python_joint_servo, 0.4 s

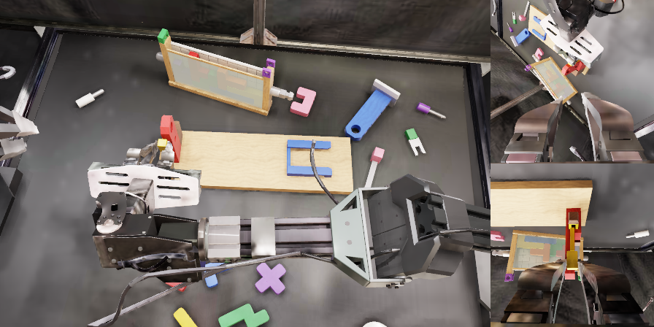R joints 6 63 -58 -56 91 -84, 120 124 109, 81 3 -58, -4 100 0, 13. L joints -24 -41 36 35 78 33, 31 230 287, 40 -46 -79, -36 71 -60, 21. Camera -168 -42 699, 42 5 -90, 11 -99 -1
right.servo_j([0.109, 1.091, -1.012, -0.971, 1.592, -1.470])
right.gripper.move(0.013)
left.servo_j([-0.418, -0.708, 0.624, 0.606, 1.353, 0.573])
left.gripper.move(0.021)

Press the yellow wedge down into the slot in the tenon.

right.servo_j([0.106, 1.072, -0.968, -0.973, 1.564, -1.451])
right.gripper.move(0.000)
left.gripper.move(0.022)
